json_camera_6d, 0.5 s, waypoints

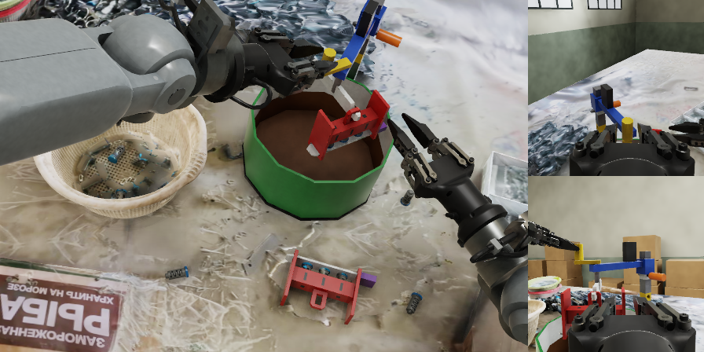R 192 -76 893, -49 -76 42, 86 -34 39, 27. L 80 -157 834, 71 -19 68, 57 72 -39, 31. Camera 851, 14 -56 -82
{"right": {"position": [0.192, -0.076, 0.893], "rotation": [0.150, -0.552, -0.820, 0.857, -0.342, 0.387], "gripper": 0.027}, "left": {"position": [0.080, -0.157, 0.834], "rotation": [0.415, -0.667, -0.619, 0.570, 0.721, -0.394], "gripper": 0.031}}

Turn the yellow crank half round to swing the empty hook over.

{"right": {"position": [0.192, -0.076, 0.893], "rotation": [0.149, -0.552, -0.820, 0.857, -0.341, 0.386], "gripper": 0.027}, "left": {"position": [0.084, -0.156, 0.841], "rotation": [0.413, -0.666, -0.621, 0.570, 0.721, -0.395], "gripper": 0.028}}
